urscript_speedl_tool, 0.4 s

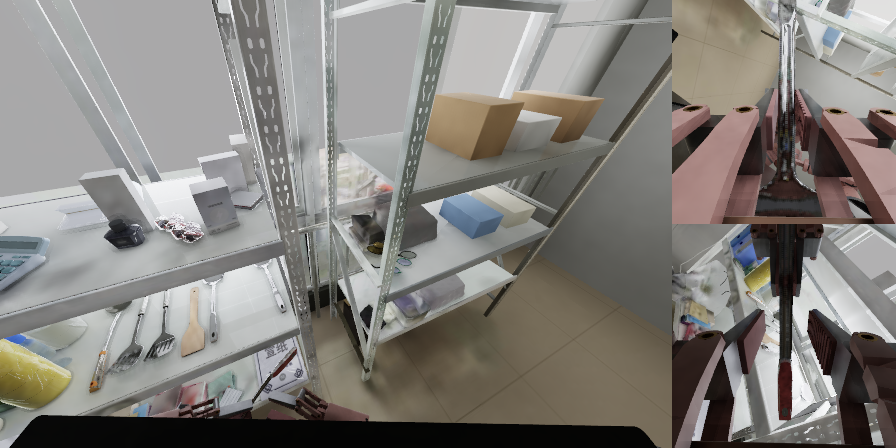R -125 586 143, -96 3 29, 13 -85 52, 37. L -183 571 131, 85 37 38, 13 -84 52, 14. Base. Camera 811, 0 61 79, 100 0 0

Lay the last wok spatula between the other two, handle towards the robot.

speedl(in_tool([0.002, -0.015, 0.002, 0.02, 0.01, 0.01]), a=5) # right
rq_move(134) # right
speedl(in_tool([-0.002, -0.006, 0.004, 0.01, 0.00, 0.00]), a=5) # left
rq_move(255) # left
set_base([0.000, 0.000, 0.000])
